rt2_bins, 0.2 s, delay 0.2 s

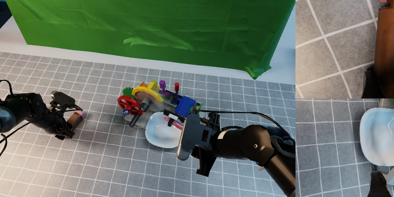R 333 -81 145, 32 45 -83, 95 -13 30, 21. L 364 321 15, 16 -6 -99, -35 -94 0, 34. Camera 93 -7 661, 57 9 -82, 16 -99 0

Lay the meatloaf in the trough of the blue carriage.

0 128 128 128 128 128 128 201 123 110 139 128 129 107 195
